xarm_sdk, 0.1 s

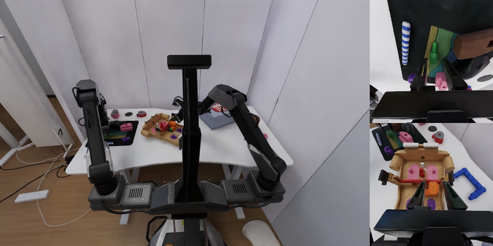R 428 73 109, 43 71 -56, 86 -51 0, 41. L 385 484 33, 1 -1 -100, 95 30 1, 35. Camera -367 25 673, 79 -2 -61, -3 -100 0
right.set_servo_cartesian([428.2, 73.2, 108.6, 179.6, -56.3, 59.4])
right.set_gripper_position(374)
left.set_servo_cartesian([385.3, 483.9, 32.9, 179.6, 0.7, 107.3])
left.set_gripper_position(320)

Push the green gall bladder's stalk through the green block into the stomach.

right.set_servo_cartesian([428.0, 72.2, 105.6, 179.7, -56.2, 59.3])
right.set_gripper_position(364)
left.set_servo_cartesian([384.1, 482.4, 23.2, 180.1, 0.5, 106.5])
left.set_gripper_position(330)
